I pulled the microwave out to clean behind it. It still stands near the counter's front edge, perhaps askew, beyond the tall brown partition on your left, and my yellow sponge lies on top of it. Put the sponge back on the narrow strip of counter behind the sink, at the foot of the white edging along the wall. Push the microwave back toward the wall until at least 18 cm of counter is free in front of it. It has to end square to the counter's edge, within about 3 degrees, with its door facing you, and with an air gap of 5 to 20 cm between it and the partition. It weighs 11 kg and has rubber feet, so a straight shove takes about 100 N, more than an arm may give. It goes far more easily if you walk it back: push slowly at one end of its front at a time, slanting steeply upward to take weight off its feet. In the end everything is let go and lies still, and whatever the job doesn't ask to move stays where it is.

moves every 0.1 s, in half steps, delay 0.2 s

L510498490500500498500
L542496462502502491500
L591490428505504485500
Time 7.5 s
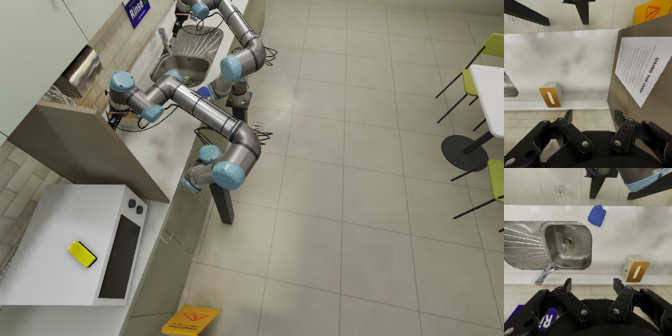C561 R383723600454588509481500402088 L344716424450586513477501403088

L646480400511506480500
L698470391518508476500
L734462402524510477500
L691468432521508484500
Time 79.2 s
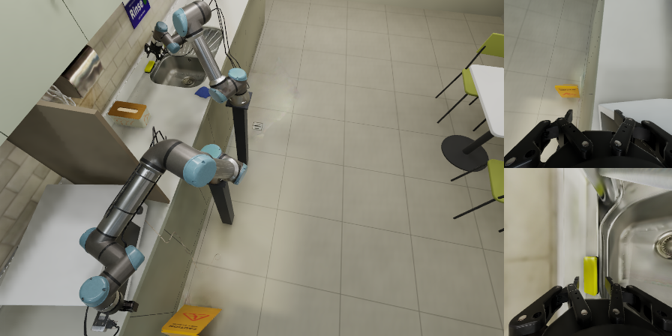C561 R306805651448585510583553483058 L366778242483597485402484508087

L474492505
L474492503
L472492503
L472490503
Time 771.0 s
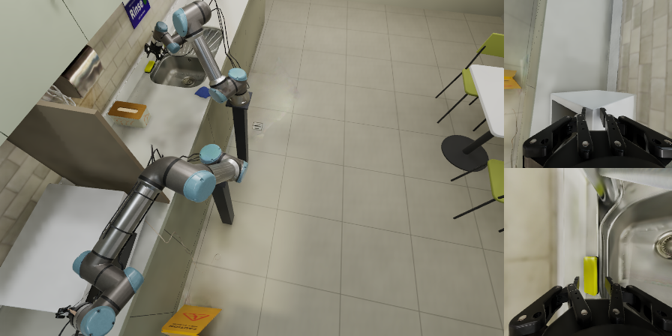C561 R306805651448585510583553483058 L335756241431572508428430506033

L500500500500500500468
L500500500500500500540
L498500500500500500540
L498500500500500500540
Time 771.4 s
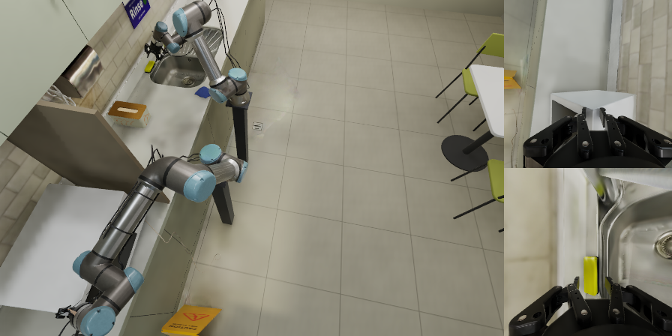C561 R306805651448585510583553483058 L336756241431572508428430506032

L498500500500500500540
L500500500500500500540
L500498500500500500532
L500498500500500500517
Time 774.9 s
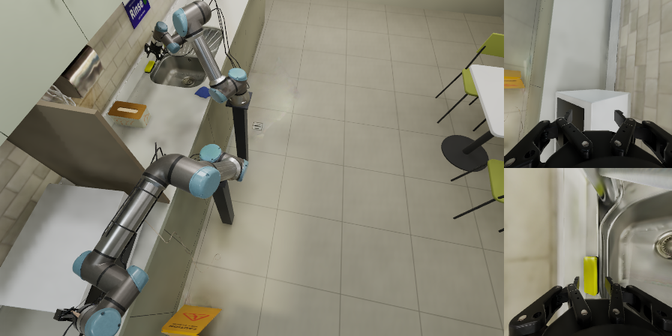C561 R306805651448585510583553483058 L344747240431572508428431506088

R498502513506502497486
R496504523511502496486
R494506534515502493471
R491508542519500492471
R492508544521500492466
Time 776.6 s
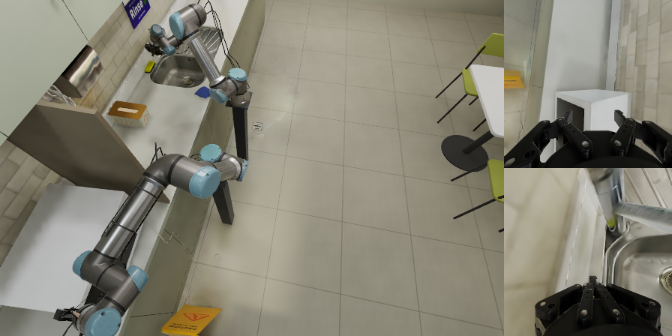C561 R304809668457583534588547497000 L344747240431572508428430506088

R486536515506500499500
R486540511
R485544507
R485544505
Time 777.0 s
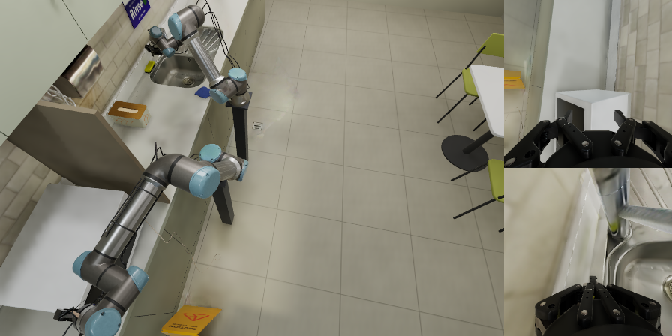C561 R303811671458583538589546499000 L344747240431572508428431506088

R486546503
R487534494
R489524486
R490514479
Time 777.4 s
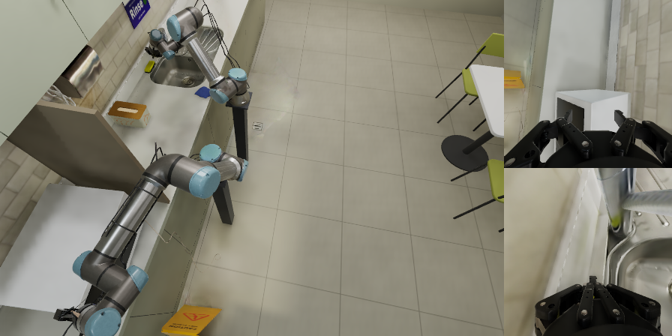C561 R301817672458582538589546499000 L344747240431572508428431506088

R491508473
R493504471
R494504469
R494502469
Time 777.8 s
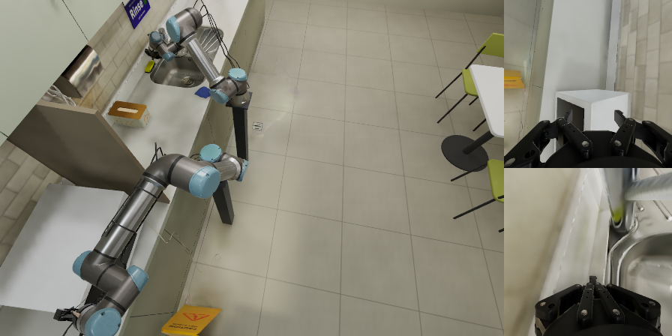C561 R299819670458582539589546499000 L344747240431572508428431506088

R494500467
R494498467
R494498467
R494498467
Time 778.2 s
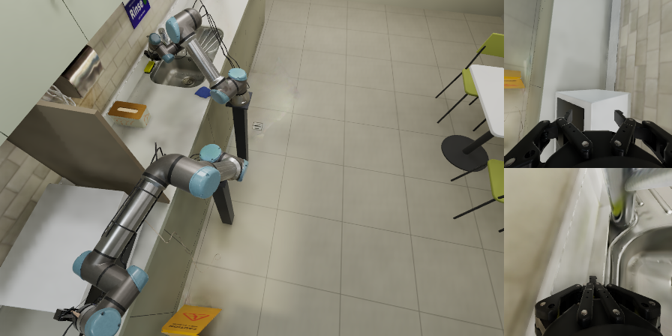C561 R299820666458582538589545499000 L344747240431572508428431506088

R494498469
R492498469
R492496469
R492496467
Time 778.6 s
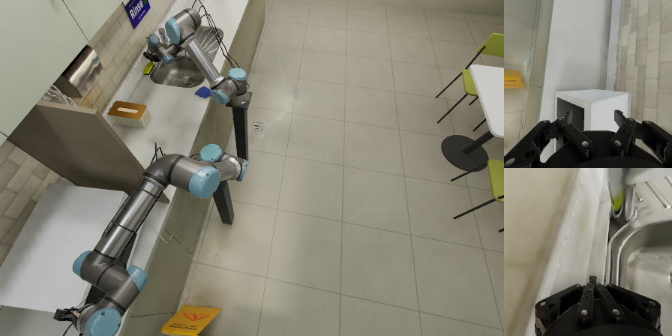C561 R298820662458582538589545499000 L344747240431572508428431506088

R494496469498500500500
R495498474
R496498476
R496498476496500501500
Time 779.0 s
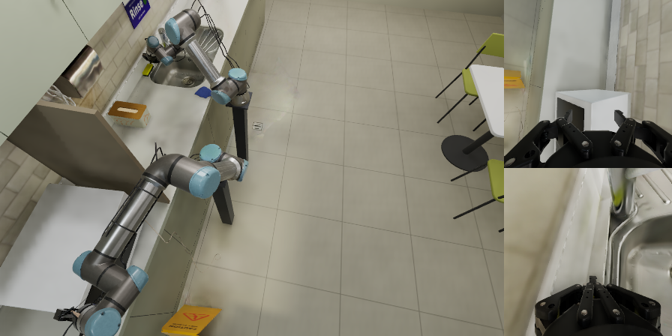C561 R297820659458582538589546499000 L344747240431572508428431506088

R496498478
R496498478
R496500478496500501500
R496500480
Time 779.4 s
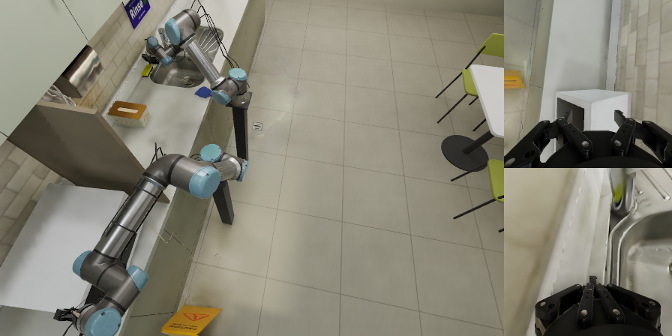C561 R297820656458583537589546498000 L344747240431572508428431506088

R497500482496500501500
R497498484
R497498484
R497498486496500501500
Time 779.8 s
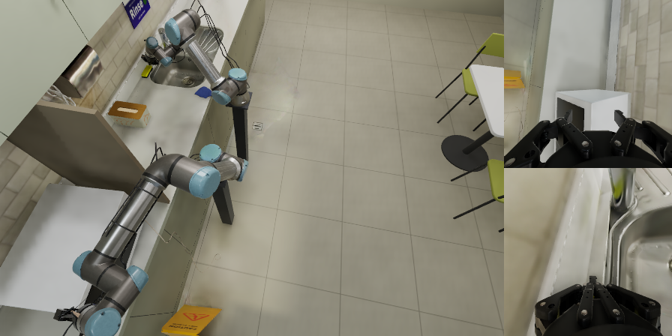C561 R296820654458583536589546498000 L344747240431572508428431506088

R497498486
R498498488
R498500488
R498500490
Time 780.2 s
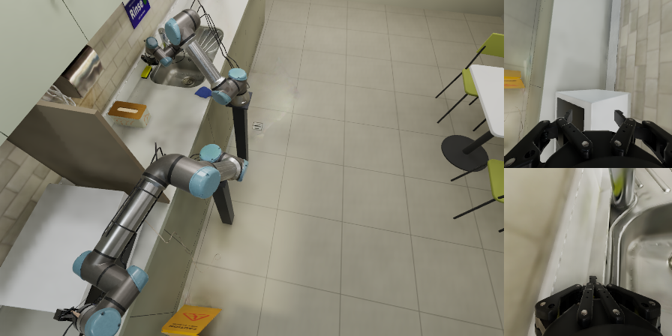C561 R296820652458584535589546497000 L344747240431572508428431506088

R498500490
R498498490498500500500
R498498490
R500498490
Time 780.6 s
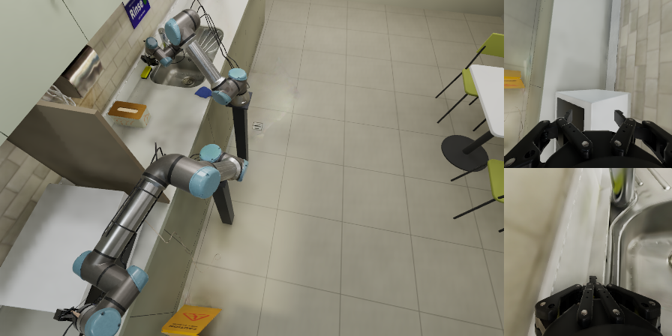C561 R296820651458584535589546497000 L344747240431572508428431506088

R500498490496500501500
R500498490
R498498490
R498498490
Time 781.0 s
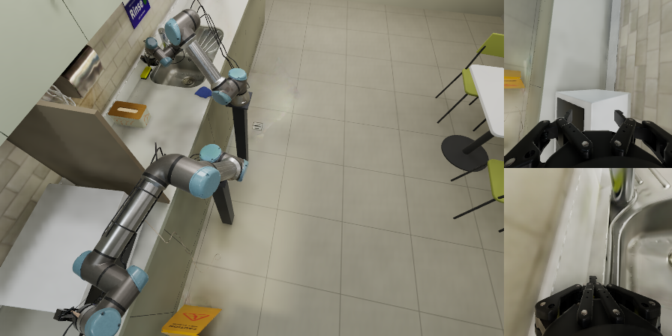C561 R296820650458584534589546496000 L344747240431572508428431506088

R499500492
R499500494
R499500496
hold
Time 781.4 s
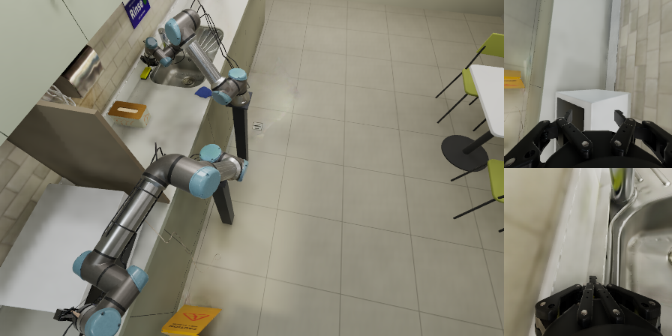C561 R295820649458584533589546496000 L344747240431572508428431506088

hold
R498498488498500500500
R496498478496500501500
R495498470494500501500
R494500465492500501500
R493500463492500501500
R493500461490500502500
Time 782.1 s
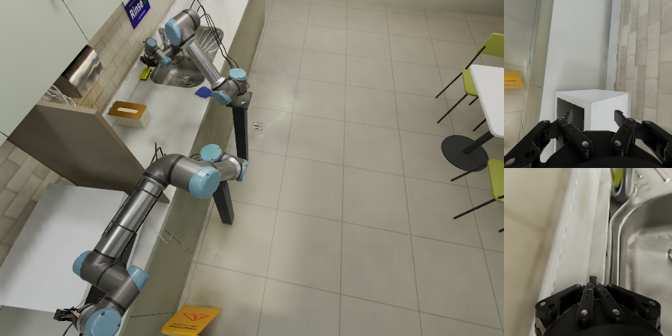C561 R295820647457585532588547495000 L344747240431572508428431506088

R493500461490500502500
R493500461490500502500
R493500461492500501500
R493500461492500499500
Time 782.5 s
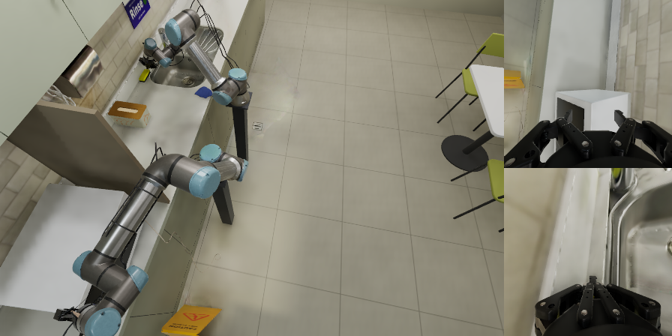C561 R294820642457585529588547493000 L344747240431572508428431506088

R493500461492500499500
R493500461492500499500
R491500461491498498500
R489500461491496498500
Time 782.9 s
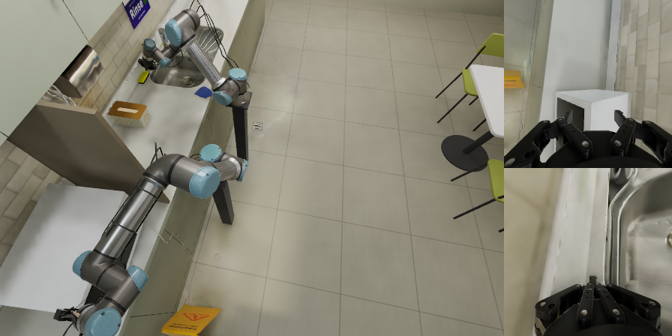C561 R293820638456586526588547492000 L344747240431572508428431506088

R487500462491492498500
R485498462491490498500
R483498462491488498500
R483498462491488498500
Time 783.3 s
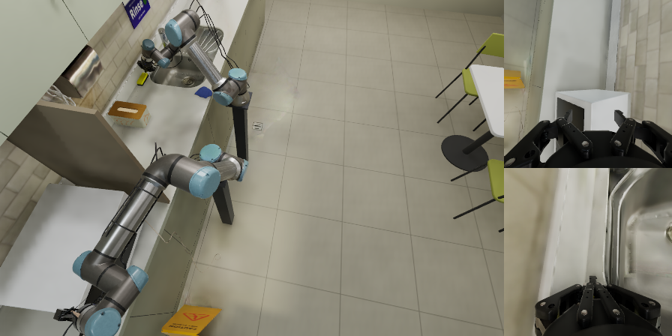C561 R292820633457588522589545491000 L344747240431572508428431506088

R485498462491486498500
R485498462491486498500
R487498462491486498500
R487498462493486497500
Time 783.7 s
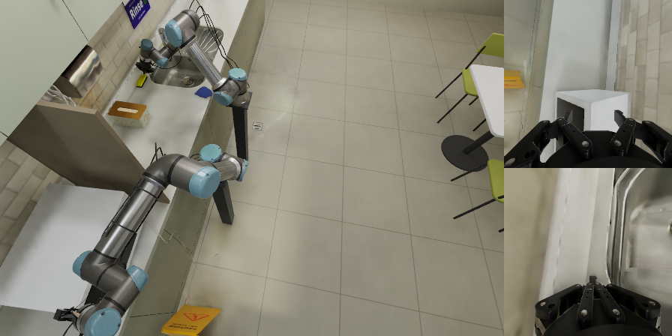C561 R291820628457589516590544494000 L344747240431572508428431506088

R487498462495486497500
R487498462498486498500
R487496462498486498500
R489496461500488498500
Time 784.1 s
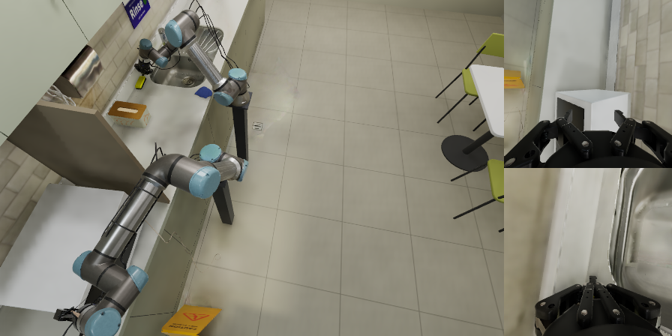C561 R289821623458590511590543498000 L344747240431572508428431506088

R489496461499488496500
R489496461499488496500
R491498461501486496500
R491498461501486496500
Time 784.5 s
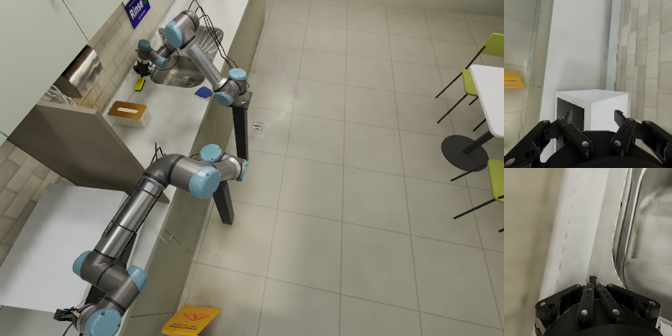C561 R288821618458591508591542503000 L344747240431572508428431506088

R491498463501486496500
R491498463501486494500
R493496463501486494500
R493496461501486492500
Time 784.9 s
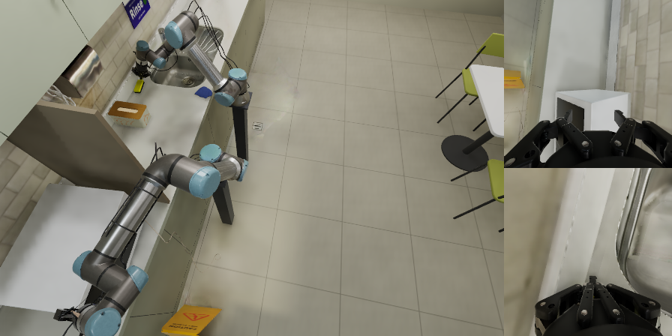C561 R287821614460591506591540508000 L344747240431572508428431506088

R495496460501486492500
R495498460501488492500
R495498462502488491500
R495498462502488491500
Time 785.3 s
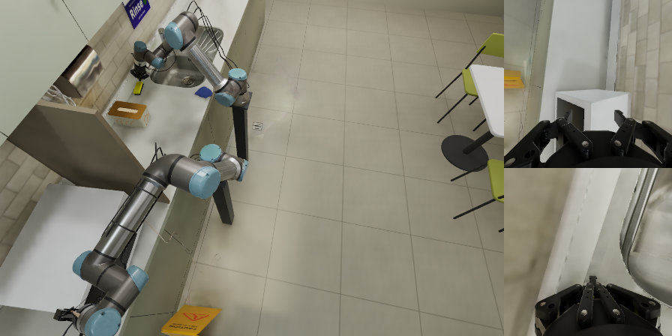C561 R287821609462592504592537512000 L344747240431572508428431506088

R497498460502486491500
R497498460502486491500
R497498460502486491500
R500500500500500500500
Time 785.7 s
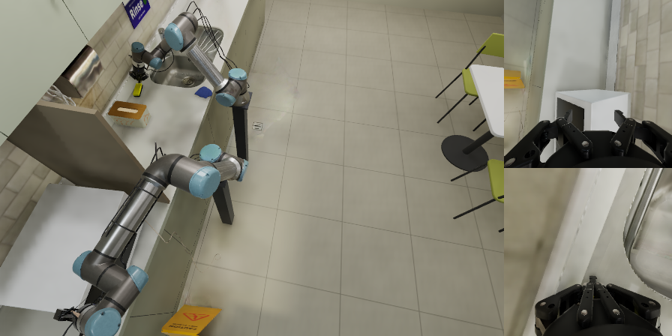C561 R287821604466594503593533518000 L344747240431572508428431506088

hold
R498498509
R498498511
R499500508
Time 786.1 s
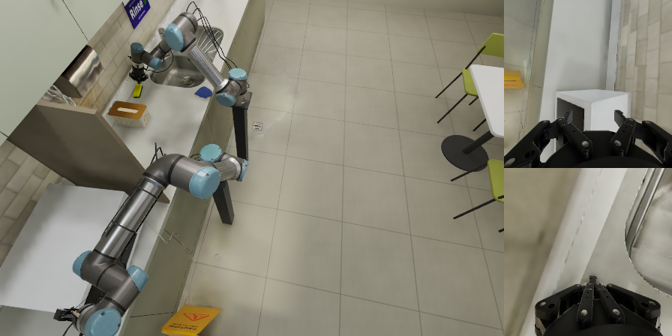C561 R287821603467594502593532519000 L344747240431572508428431506088

R501500506
R501500504
hold
hold
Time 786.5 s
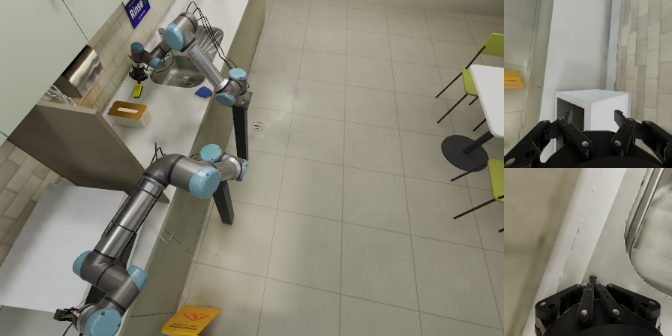C561 R286821603466594502593533518000 L344747240431572508428431506088

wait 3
R497498505498504513500
R494496509496510525500
R492494512496514535500
R492492514495516542500
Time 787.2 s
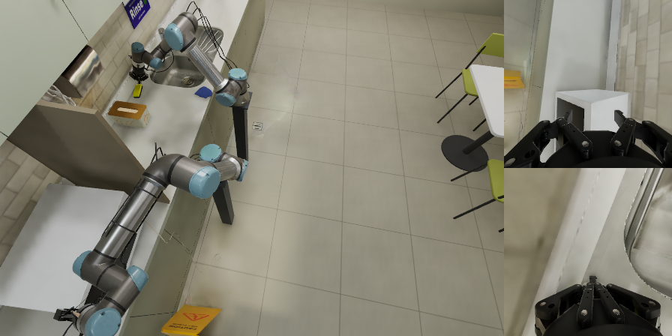C561 R287821604465594502593534518000 L344747240431572508428431506088

R492492501496508533500
R494494491498500523500
R494498479498492513500
R495502472499486504500
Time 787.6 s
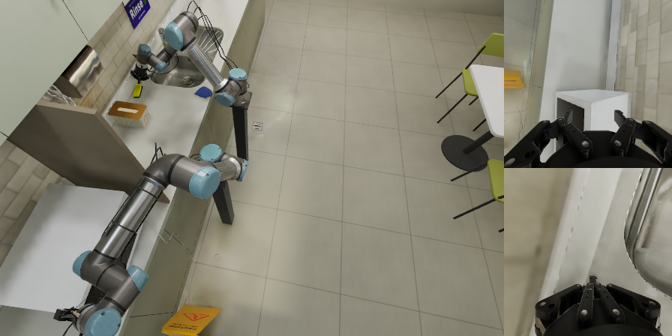C561 R285820605451587503587548512000 L344747240431572508428431506088

R494504469500484500500
R494504467500482498500
R494506465501480496500
R494504465501480496500
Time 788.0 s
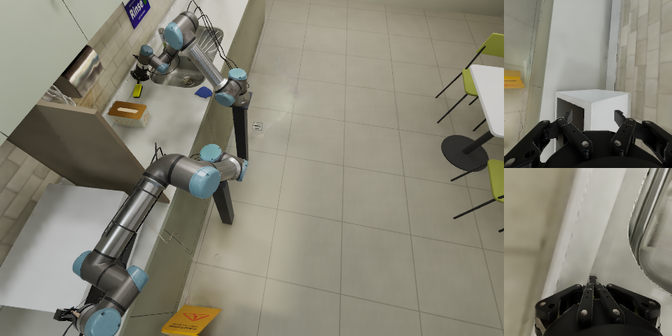C561 R285819603448585501584552515000 L344747240431572508428431506088

R494502465501478494500
R494502465501478494500
R495502464501478494500
R495500464501480496500
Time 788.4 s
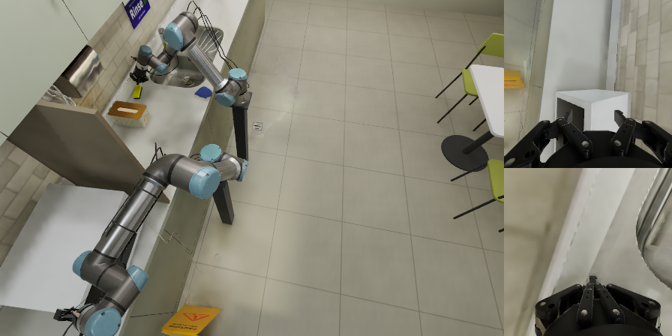C561 R284820599449586497584550522000 L344747240431572508428431506088

R495500464501480496500
R497500464501480496500
R497498464501480496500
R498498466501480496500
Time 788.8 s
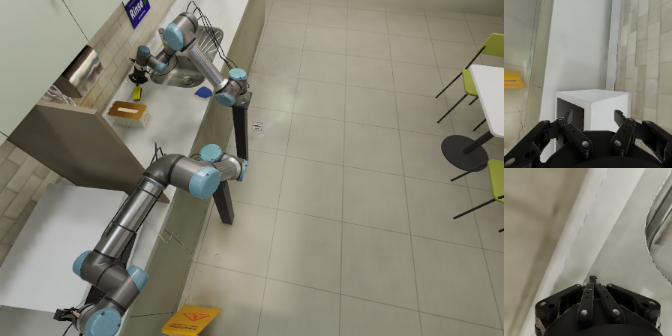C561 R284820595452587493583548530000 L344747240431572508428431506088

R497498472502484498500
R500498476502488498500
R502496477502490498500
R502496479502494498500
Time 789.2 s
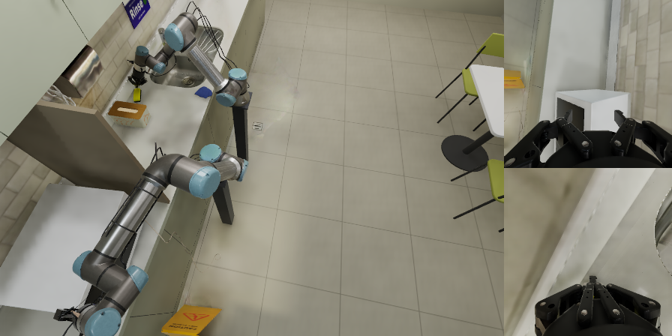C561 R284821591454588490581546536000 L344747240431572508428431506088

R504496479
R505498481
R507498480502498498500
R507500482
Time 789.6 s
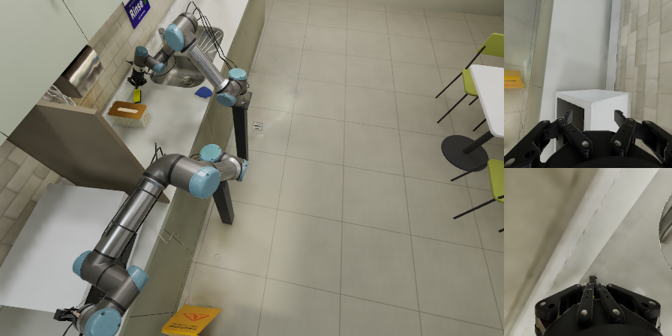C561 R284820589455589489580545539000 L344747240431572508428431506088

R507500484501500496500
R505500485
R506500487
R506500487
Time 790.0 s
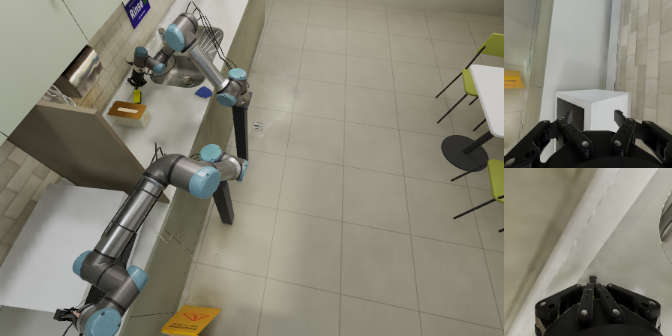C561 R285820586456589489580545540000 L344747240431572508428431506088

R504500489
R504500489
R504500491
R504500491
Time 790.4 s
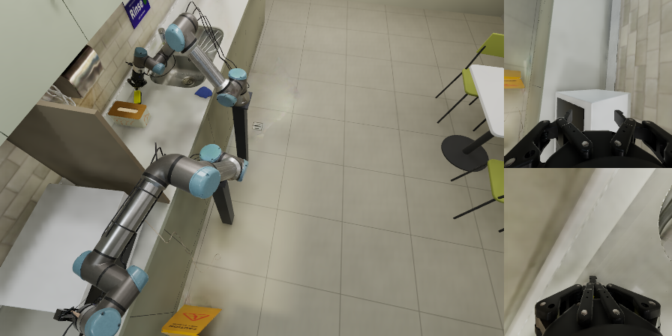C561 R285820585457590489581544539000 L344747240431572508428431506088

R504498491502500498500
R502498491
R502498491
R504500491
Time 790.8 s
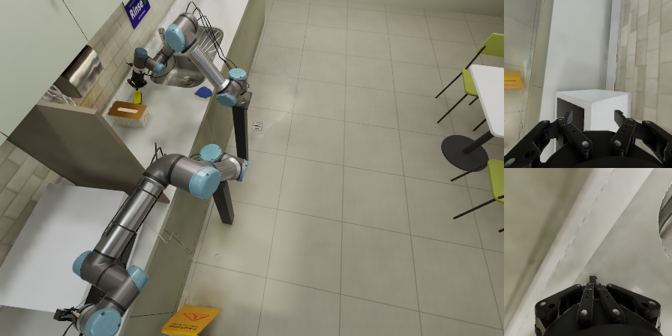C561 R286820584457590489581543539000 L344747240431572508428431506088

R502500491
R502500491
R504500491
R502500491
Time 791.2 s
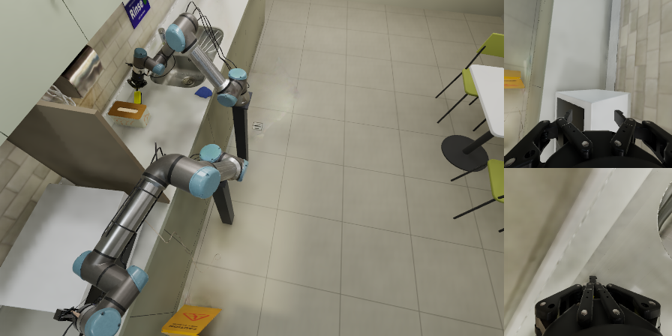C561 R286820583458590490581543539000 L344747240431572508428431506088

R501498494
R501498496
hold
hold
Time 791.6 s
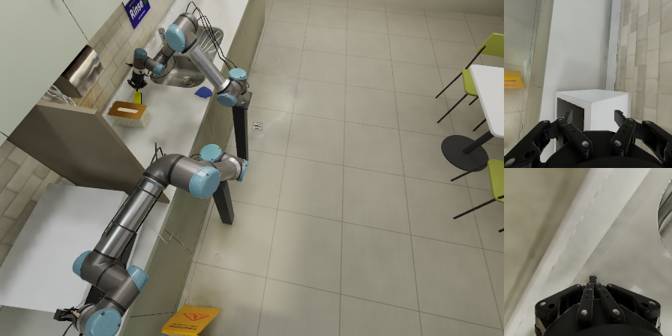C561 R287820583458590490581543539000 L344747240431572508428431506088

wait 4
R505490503
R509480504
R514472508
R518466509
R520462511
R520462511
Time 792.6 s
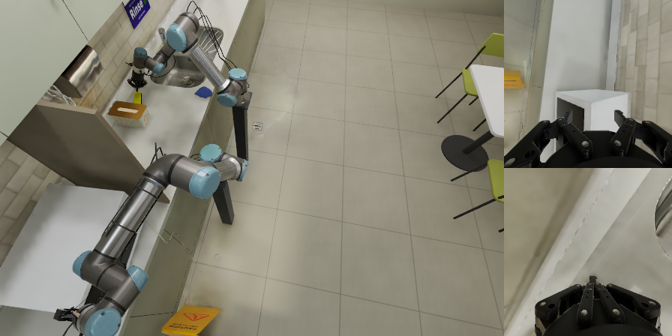C561 R287818582458590490581543540000 L344747240431572508428431506088

R520462507499502496500
R518464501501506492500
R517470493500510488523
R514476487499512486523
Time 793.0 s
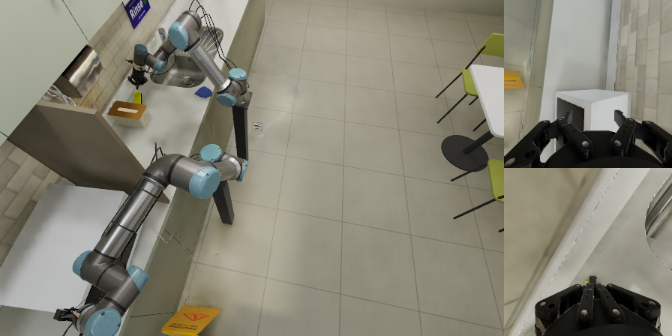C561 R290813583458590490582542540000 L344747240431572508428431506088

R509480484499514486523
R505484485499514486523
R505488485499514486535
R503490485500512488524
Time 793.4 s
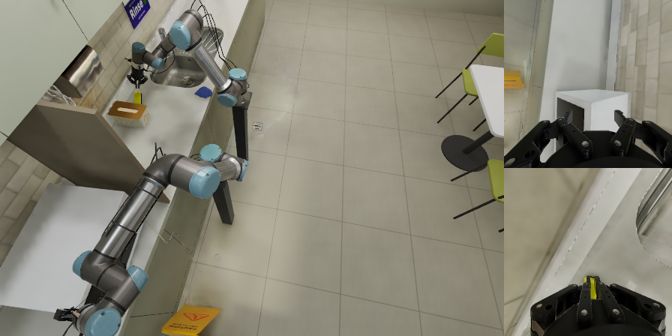C561 R292810582463592492585538536018 L344747240431572508428431506088

R503490485498512488524
R502490487498510490524
R502492487498510490512
R502492489499508492500
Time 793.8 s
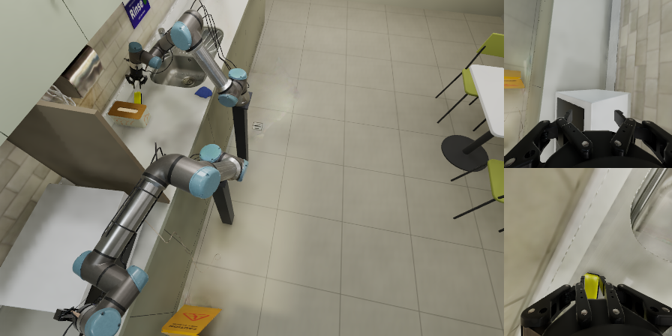C561 R292809580467594493589533531041 L344747240431572508428431506088

R502494491499506492500
R501494492499506494523
R501494494501506494523
R501494494501506494523
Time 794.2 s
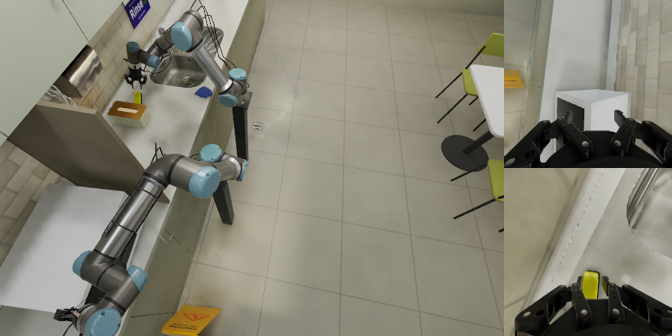C561 R293809579471595494591530527047 L344747240431572508428431506088

R501494494501506494523
R501494494499506494513
R501494494499506494500
R501494494499506494500
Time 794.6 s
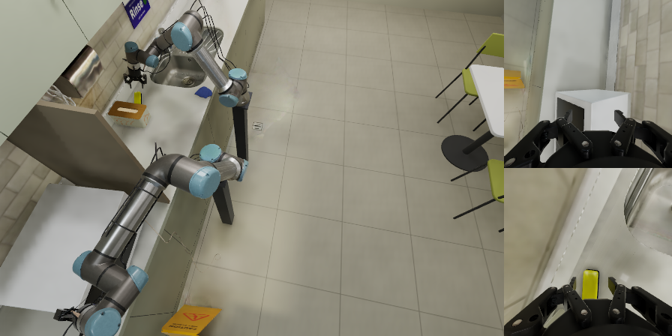C561 R293808578473596495593527525070 L344747240431572508428431506088

R501494494499506494500
R501496494499504494500
R501496494499504494500
R501496494499504494500
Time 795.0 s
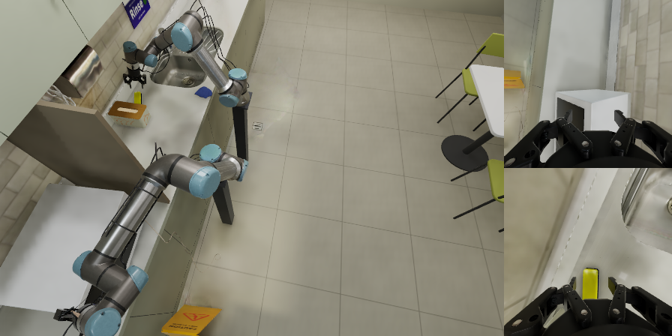C561 R293807577475597495594525523070 L344747240431572508428431506088

R499496494
R499498496
hold
hold
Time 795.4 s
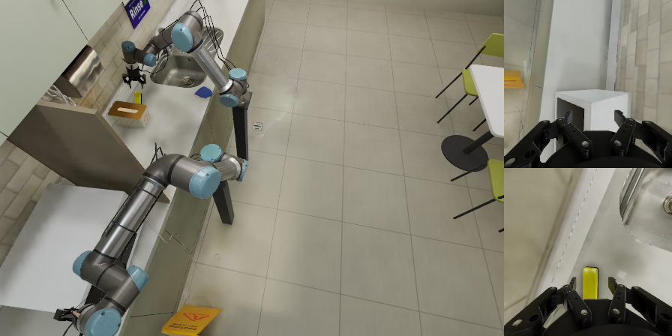C561 R294807576477597495595523521070 L344747240431572508428431506088

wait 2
R497512496
R495524495
R494532491
R492538489500502502500
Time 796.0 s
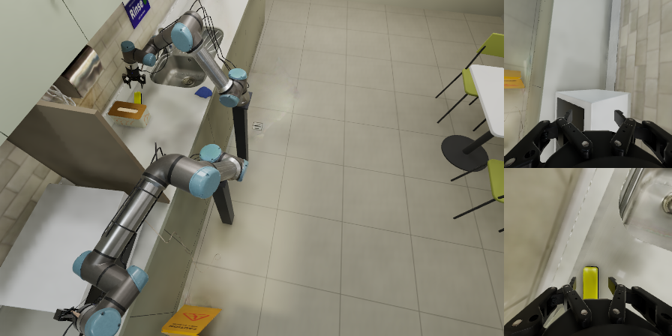C561 R293807576478597495595523521070 L344747240431572508428431506088

R492540487
R491542485
R493544485
R493544485
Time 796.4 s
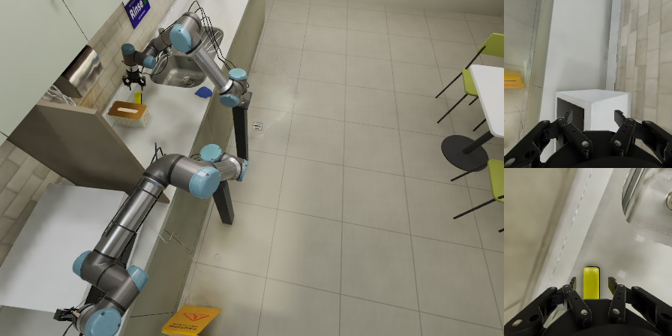C561 R292811575477597495595523520070 L344747240431572508428431506088

R493542485
R494540487
R494534489
R496530491
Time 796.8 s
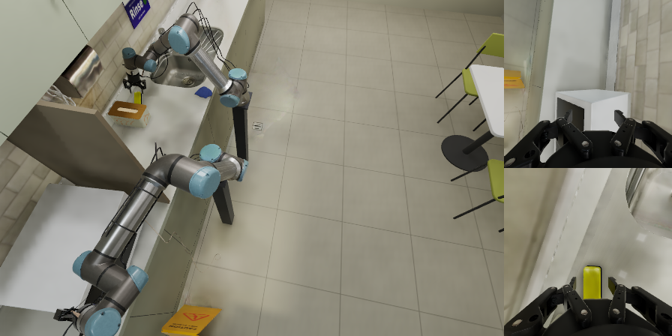C561 R291816573477597495595523520070 L344747240431572508428431506088

R496526491500502500500
R497524492
R497518494500502500460
R499514496500500500460
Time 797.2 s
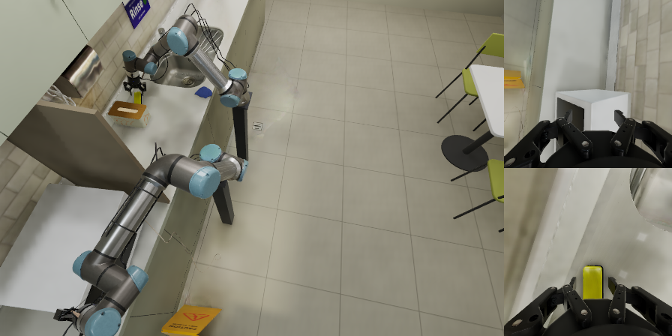C561 R291819572477597495595523520070 L344747240431572508428431506088

R500508498500500500460
R500504498
R500504500500500500460
R500502500500500500460
